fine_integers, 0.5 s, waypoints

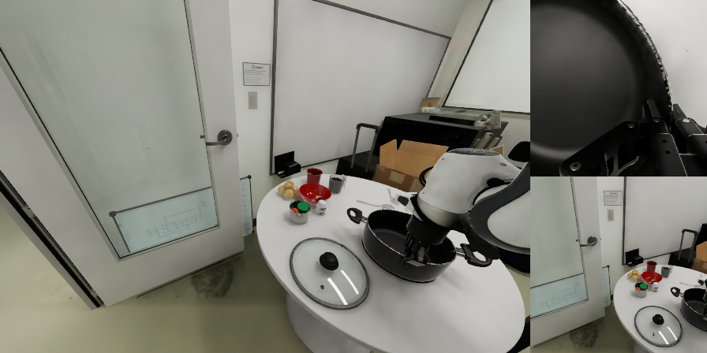R 446 119 76, -1 0 -100, -39 92 1, 8. Camera 410 657 537, 72 -51 -47, -57 -82 1
44645,11879,7637,6185,-30750,-80,818

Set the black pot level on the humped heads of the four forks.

45008,10341,11770,6287,-30819,881,0
